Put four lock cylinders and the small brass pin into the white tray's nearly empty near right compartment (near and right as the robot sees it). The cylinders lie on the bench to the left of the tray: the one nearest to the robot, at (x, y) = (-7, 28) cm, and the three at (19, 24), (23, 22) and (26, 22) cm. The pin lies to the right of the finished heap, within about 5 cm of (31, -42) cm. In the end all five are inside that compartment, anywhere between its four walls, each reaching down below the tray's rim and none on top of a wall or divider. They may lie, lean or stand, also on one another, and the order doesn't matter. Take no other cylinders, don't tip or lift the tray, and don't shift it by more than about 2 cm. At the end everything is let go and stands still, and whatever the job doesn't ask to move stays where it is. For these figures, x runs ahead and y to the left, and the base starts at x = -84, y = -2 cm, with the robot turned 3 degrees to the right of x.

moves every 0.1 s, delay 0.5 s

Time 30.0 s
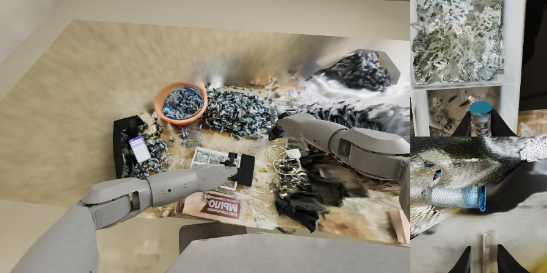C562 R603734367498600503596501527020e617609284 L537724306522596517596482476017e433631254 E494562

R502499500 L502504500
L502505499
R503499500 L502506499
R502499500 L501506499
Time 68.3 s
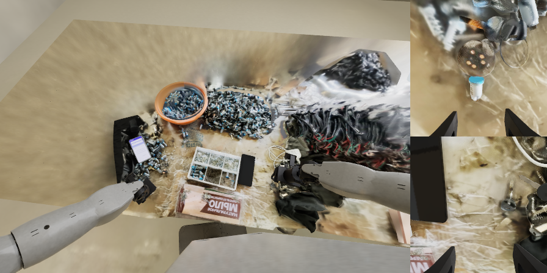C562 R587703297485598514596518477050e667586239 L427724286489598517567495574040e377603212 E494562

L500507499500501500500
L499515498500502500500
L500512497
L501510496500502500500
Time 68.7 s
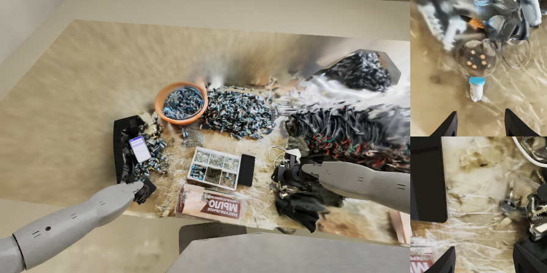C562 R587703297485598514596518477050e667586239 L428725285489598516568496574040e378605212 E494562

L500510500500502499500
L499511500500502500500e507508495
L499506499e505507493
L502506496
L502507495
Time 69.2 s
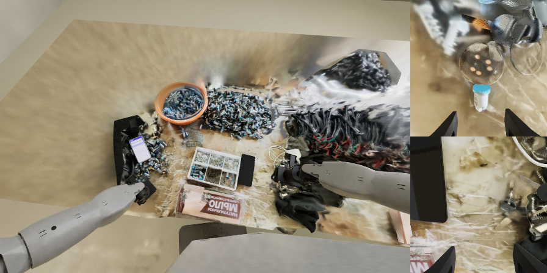C562 R587703297485598514596518477050e667586239 L427730284490598516569495572040e380607211 E494562

L501506500
L500504500
L500504501
L500505501
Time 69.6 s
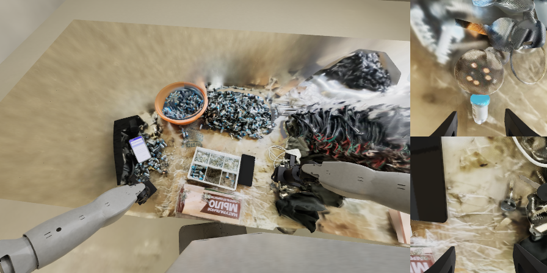C562 R587703297485598514596518477050e667586239 L427733284489598517571496571040e381609211 E494562

L500503500
Le502502495
Le502501495
L502500498
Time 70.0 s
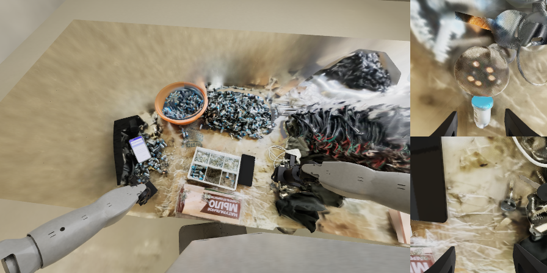C562 R587703297485598514596518477050e667586239 L427735285489598516570496571040e382610211 E494562

L502500497
hold
hold
hold
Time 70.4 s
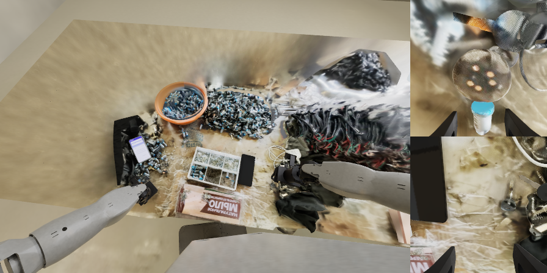C562 R587703297485598514596518477050e667586239 L426736285490598517570495571040e383611210 E494562

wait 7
L500498500500500500460
L500498500500500500460
L499498500500500500475
L499499500500500500486
L499499500500500500486
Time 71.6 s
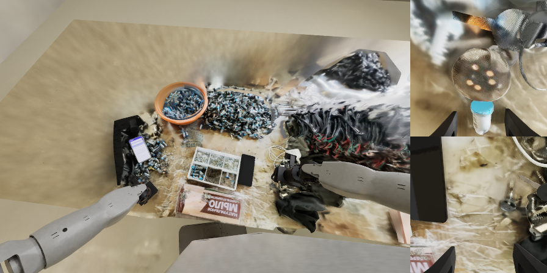C562 R587703297485598514596518477050e667586239 L427737285490598517570495571040e383612210 E494562

L500498500500500500486
L500498500
hold
hold
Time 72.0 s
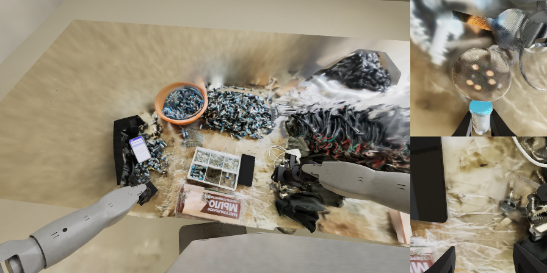C562 R587703297485598514596518477050e667586239 L427737285490598517570496571016e383611210 E494562

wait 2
L501489499
L502480497
L504467497500503499490
L502460497500505499490
L513455504500508499490
L524454512500510499490e493488502
L532467520500510498490e503501508
L537482521500510497490
L536492518499510498490
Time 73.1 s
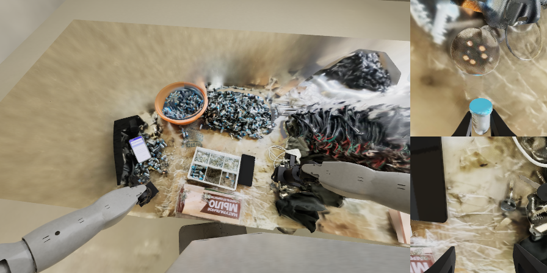C562 R587703297485598514596518477050e667586239 L430725281492599515574496567016e379607209 E494562

L525494513500506498490
L524496514500506498490
L528497515500508499490
L533497518500510499490
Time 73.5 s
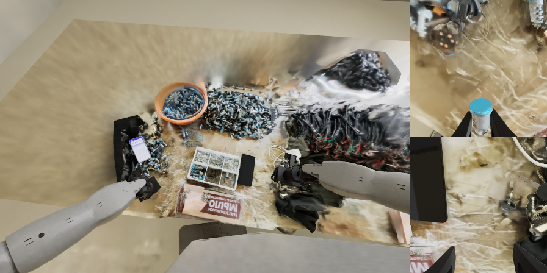C562 R587703297485598514596518477050e667586239 L441714288496599515583495556016e379605211 E494562

L528497514500507498490
L529496511500507498490e509504520
L531497510500509498490e510504522
L535496514500511498490
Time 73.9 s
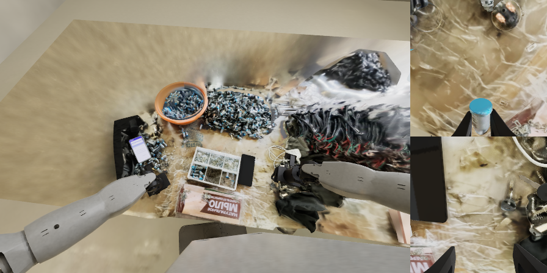C562 R587703297485598514596518477050e667586239 L450714292498599513588495547016e383610216 E494562

L527494514501506498490
L529494510501507498490
L533497505499510498490e512503520
L537498503499511498490e515503524
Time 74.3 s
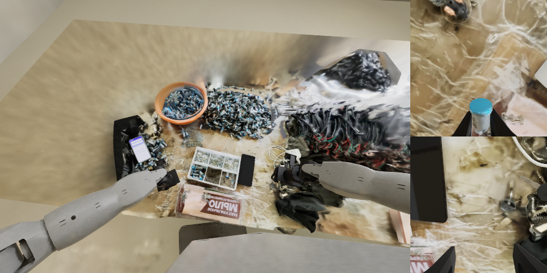C562 R587703297485598514596518477050e667586239 L461714293502599512593494537016e387613222 E494562

L528495506500507498490
L528491510501507498490
L532494506500509498490
L538496503500510498490
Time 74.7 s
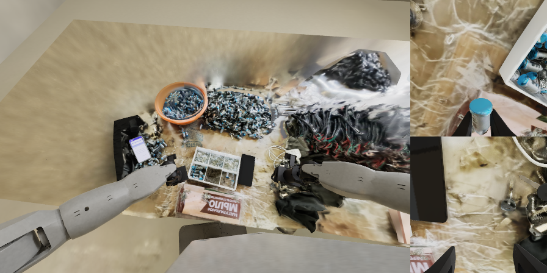C562 R587703297485598514596518477050e667586239 L474714296506599510597492524016e392616230 E494562

L530497501500507498490e512498522
L530496500500507498490e512496524
L531493506500508499490
L536492510501510499490
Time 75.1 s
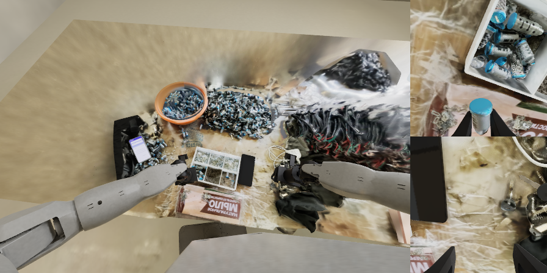C562 R587703297485598514596518477050e667586239 L485713298510599509599489513016e397618236 E494562

L530494505500507498490
L531497500500507497490
L533499500500508498490e519500520
L536500499499509499490e524501522
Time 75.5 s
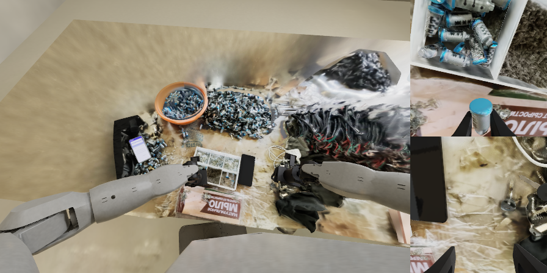C562 R587703297485598514596518477050e667586239 L496713297512599506599488502016e403619243 E494562

L528495504500506499490
L531495507501505498490
L533503503500506498490
L530506502500506499490
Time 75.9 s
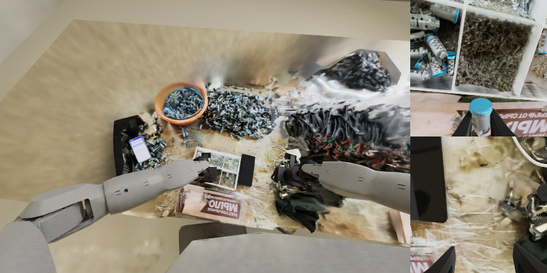C562 R587703297485598514596518477050e667586239 L506713297514599504599486493016e409621248 E494562

L531512499500506498490
L527517499499506498490
L516515501500504500490
L509514501
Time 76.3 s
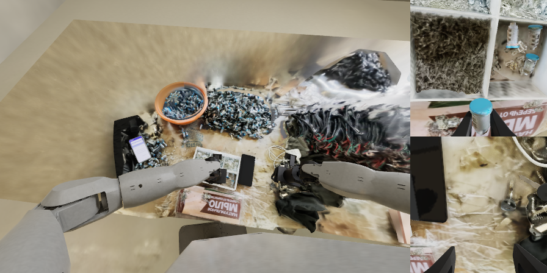C562 R587703297485598514596518477050e667586239 L518714298516599502598484485016e417623254 E494562

L507514500
L502517500
L502511498e507508491
L504507498e507508490
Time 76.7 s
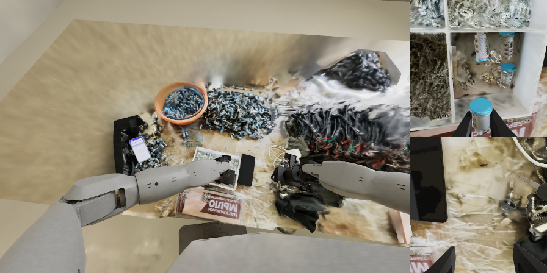C562 R587703297485598514596518477050e667586239 L528720298518598501596483477016e425625257 E494562

L505507497
L504508497
L502507500
L502504500
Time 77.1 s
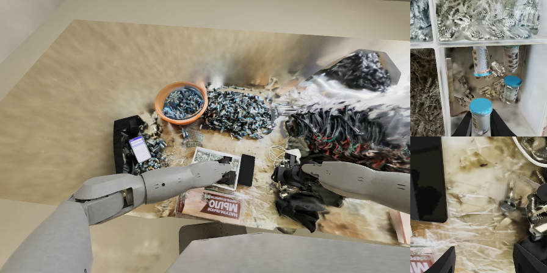C562 R587703297485598514596518477050e667586239 L529726298518598501596483477016e429628256 E494562

L502503500
L502505500
L503504500
L502501500500500500514e503503495
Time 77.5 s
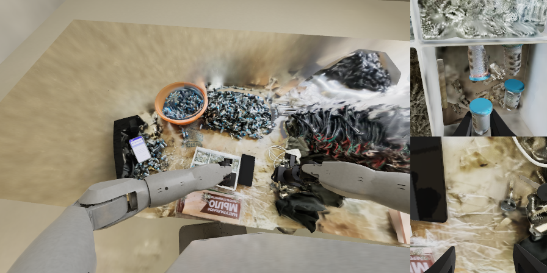C562 R587703297485598514596518477050e667586239 L530729298518598501596483477016e431630254 E494562

L502499500500500499511e502502495
L502499498499499499509
hold
hold
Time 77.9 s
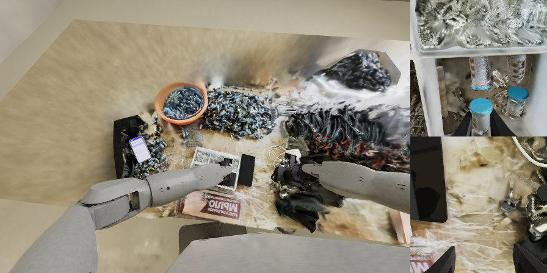C562 R587703297485598514596518477050e667586239 L530730298518598501596483477016e432630254 E494562

hold
hold
hold
hold
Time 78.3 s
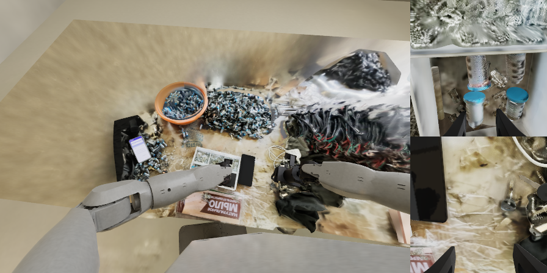C562 R587703297485598514596518477050e667586239 L530731298518598500596482477026e433631253 E494562

hold
hold
L498488500
L496478500
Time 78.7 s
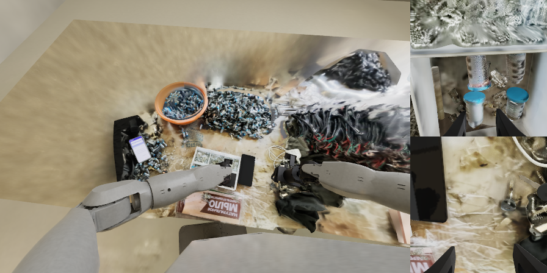C562 R587703297485598514596518477050e667586239 L530731298518598500596482477026e432631253 E494562

L496464500
L489458501
L487452500501501500526
L487449497501501500526
L490457493500500500514e475477513
L492466493e479469523
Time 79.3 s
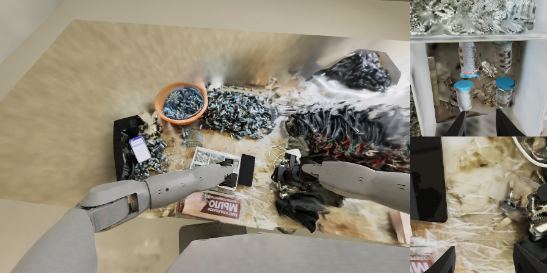C562 R587703297485598514596518477050e667586239 L531724296519598500596482477026e429629253 E494562

L493480501
L496489508
L498497505
L498501498
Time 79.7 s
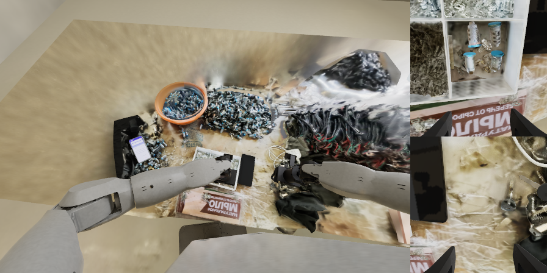C562 R587703297485598514596518477050e667586239 L527704293519598499595481477050e420623256 E494562

L499501497
L499501499
hold
hold
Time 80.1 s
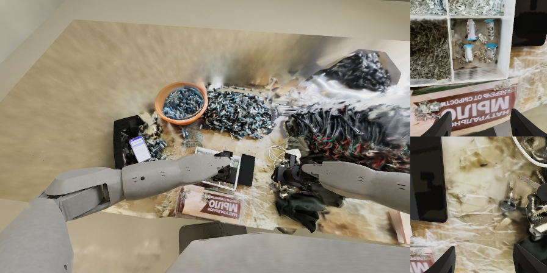C562 R587703297485598514596518477050e667586239 L526699295519598500595481477050e417618260 E494562

hold
hold
hold
hold
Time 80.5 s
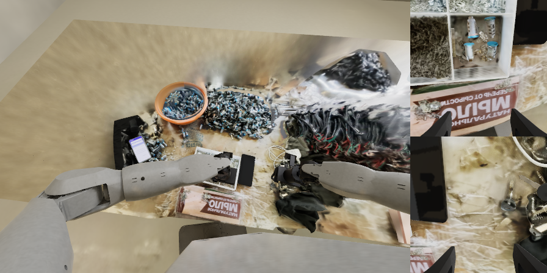C562 R587703297485598514596518477050e667586239 L526700294519598500596482477050e417618260 E494562

hold
hold
hold
hold
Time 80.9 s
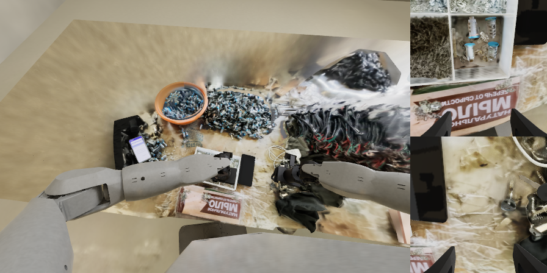C562 R587703297485598514596518477050e667586239 L526700294519598500596482477050e417618260 E494562

hold
hold
hold
hold
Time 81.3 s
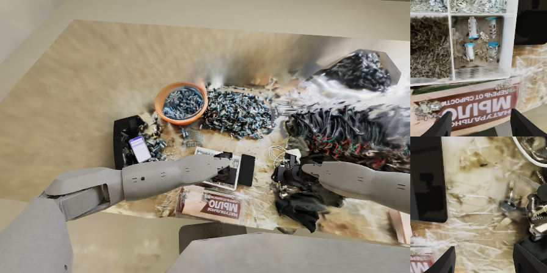C562 R587703297485598514596518477050e667586239 L526700294519598500596482477050e417618260 E494562

hold
hold
hold
hold
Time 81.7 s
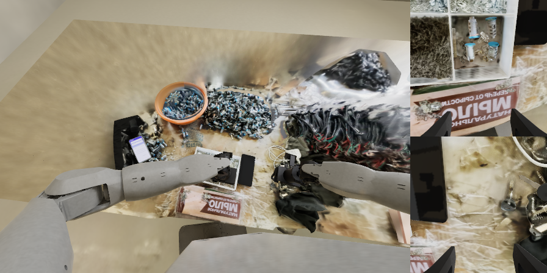C562 R587703297485598514596518477050e667586239 L526700294519598500596482477050e417618260 E494562

done
